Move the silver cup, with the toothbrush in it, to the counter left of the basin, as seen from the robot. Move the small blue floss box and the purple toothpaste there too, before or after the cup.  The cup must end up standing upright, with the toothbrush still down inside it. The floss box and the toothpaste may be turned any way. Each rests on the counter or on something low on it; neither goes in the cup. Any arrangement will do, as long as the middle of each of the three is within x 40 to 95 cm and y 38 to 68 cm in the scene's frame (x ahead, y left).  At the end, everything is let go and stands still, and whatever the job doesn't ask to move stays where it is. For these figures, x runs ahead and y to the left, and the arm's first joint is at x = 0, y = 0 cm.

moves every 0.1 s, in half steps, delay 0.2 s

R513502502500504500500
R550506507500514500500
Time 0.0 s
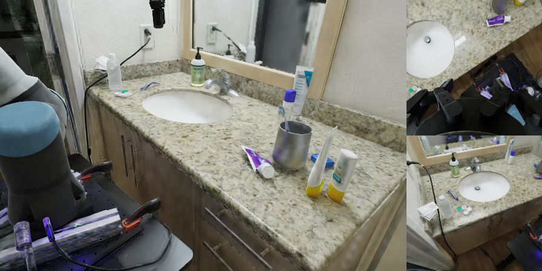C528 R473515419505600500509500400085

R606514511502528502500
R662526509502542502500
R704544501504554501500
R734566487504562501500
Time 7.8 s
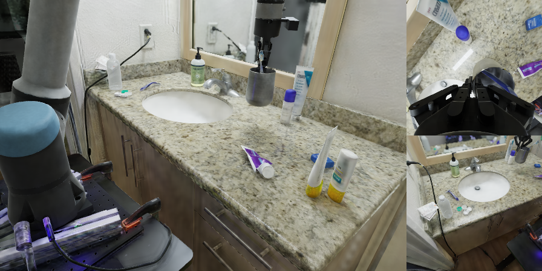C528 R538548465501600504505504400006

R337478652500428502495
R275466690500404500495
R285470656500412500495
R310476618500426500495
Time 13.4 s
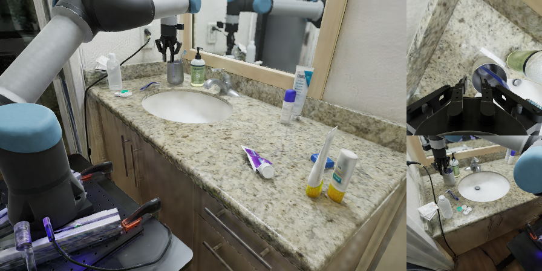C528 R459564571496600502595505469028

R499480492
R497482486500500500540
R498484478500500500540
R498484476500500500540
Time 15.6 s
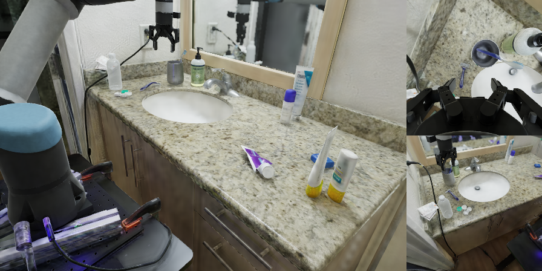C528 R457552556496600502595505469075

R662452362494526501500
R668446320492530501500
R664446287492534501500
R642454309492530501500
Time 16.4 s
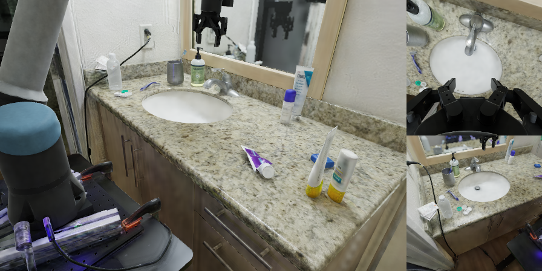C528 R509535497493600495578502437075

hold
hold
hold
R517508491498502500500
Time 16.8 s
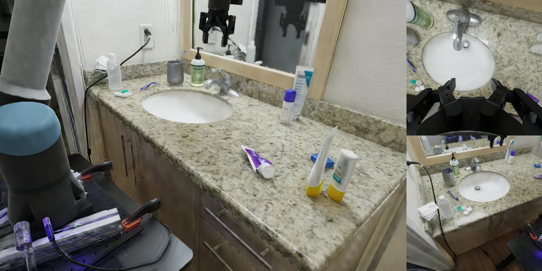C528 R511535495493600496577503436075

R564528462496512501500
R627554416494524503500
R684582362493536505500
R715604312491544508500
R646576365493530505500
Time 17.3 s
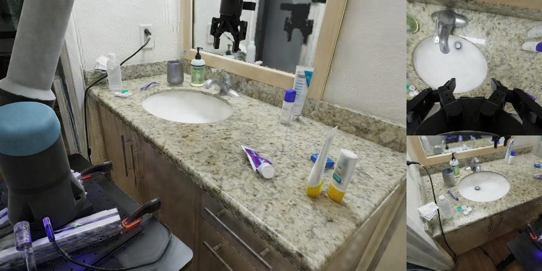C528 R529542482491599494569502427075

R641584338493534507500
R648598298493538507500
R629586318495534507500
R606584314495532507500
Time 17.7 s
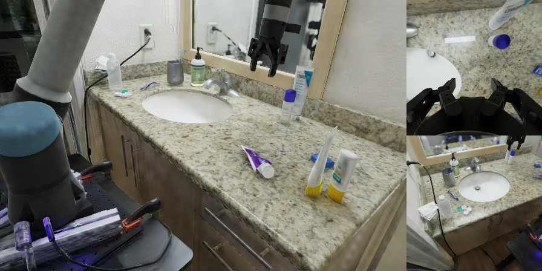C528 R559558449485599493549501413075

R593588298496534509500
R579578321495530507500
R553566346497526507500
R536558367497522507500
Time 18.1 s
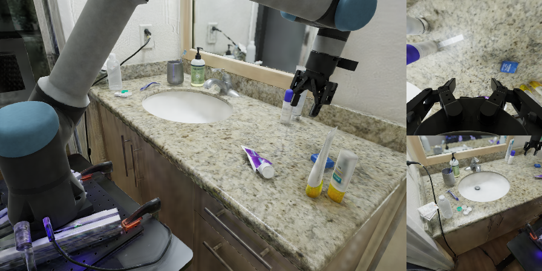C528 R577572414480598494530500405075

R536556365499522506500
R513528439498508502500
R503512485
R500508500
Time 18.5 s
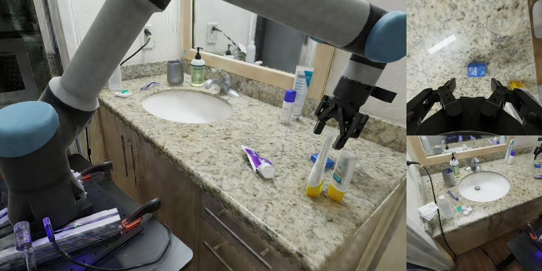C528 R582579395477597495519500402075

R500506500
R500506500
R500506500
R500506500
R500504500
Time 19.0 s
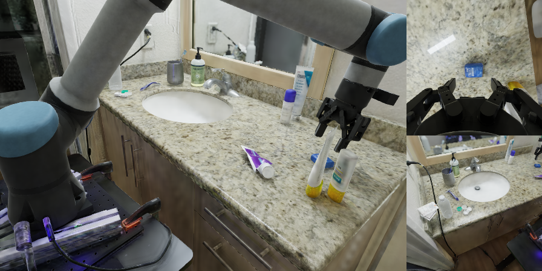C528 R582579395477597495520500402075

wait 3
R498514500
R500526500
R500526500
R500524500
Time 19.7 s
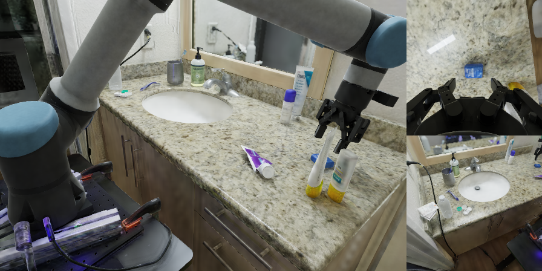C528 R582582395477597495520499402075

R498526500
R500532500
R500532500
R500530500
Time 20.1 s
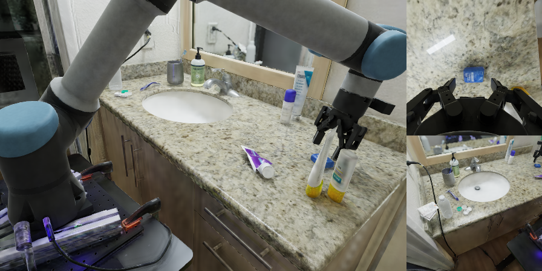C528 R582586395477597495520499402075

R498520500
R500508500
hold
R500500500500500500460
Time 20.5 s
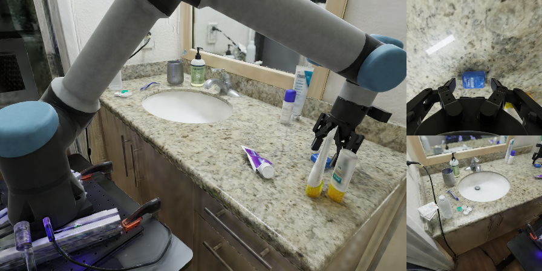C528 R582590395477597495520499402075

R500500500500500500460
R500500500500500500460
R500500500500500500460
R500498500500500500460
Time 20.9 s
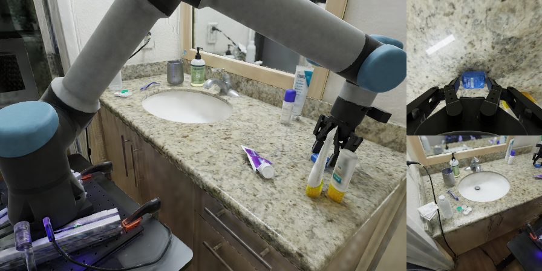C528 R582590395477597495520499402053

R500498500500500500460
R500498500500500500460
hold
hold
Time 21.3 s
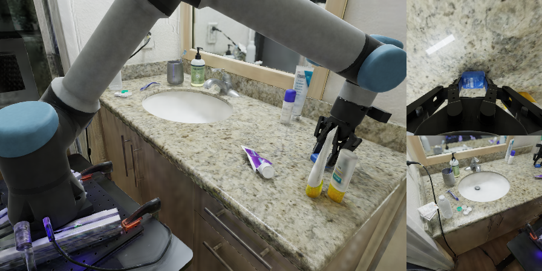C528 R582590395477597495520500402047

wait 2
R500486500
R500474500
R500464500
R502462500
R502460500
R502460500
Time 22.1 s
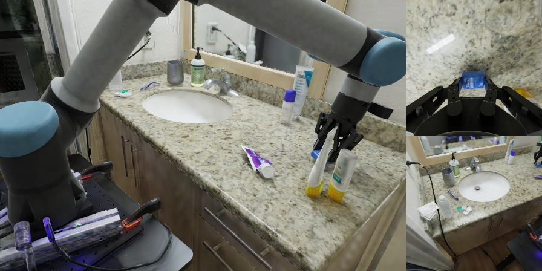C528 R582586395476597495520500402047

R502464500
R502476500
R502484500
R502490500
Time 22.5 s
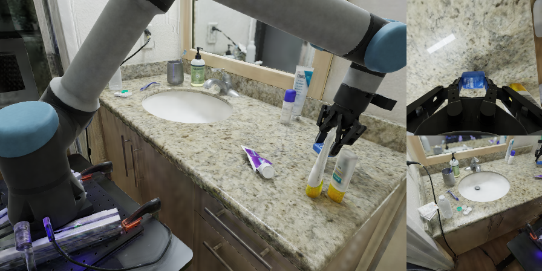C528 R582581395476597495520500402047

R502492500
R502492500
R502492500
R502494500
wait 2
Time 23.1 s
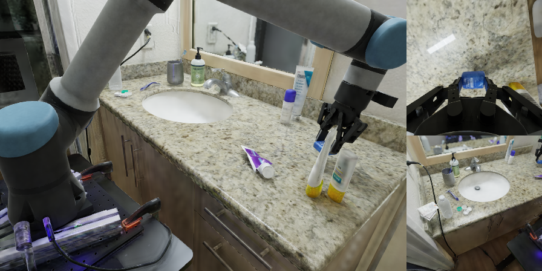C528 R582580395477597495520500402047

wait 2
R493494516500502500490
R472478560500506498490
R439458621499512494490
R402442673499518492490
R370434697498522490490
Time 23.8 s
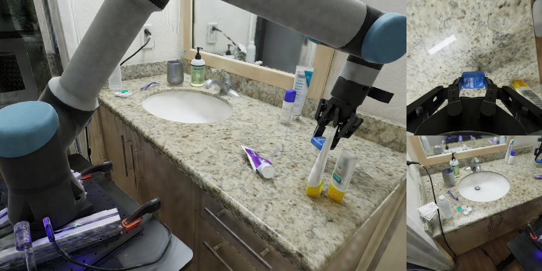C528 R580578401478597495518499402047

R348430699498522490490
R335434685499522492490
R340444658501520494490
R365458618501518496490
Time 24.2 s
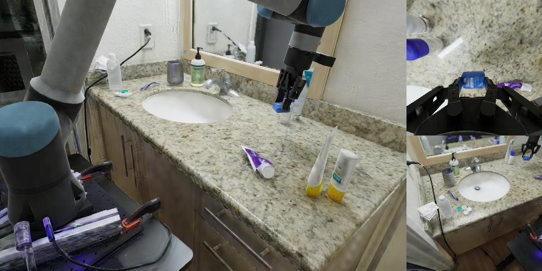C528 R553564439484599497503497400047

R410476574502512498490
R457492532
R487502508
R496504501
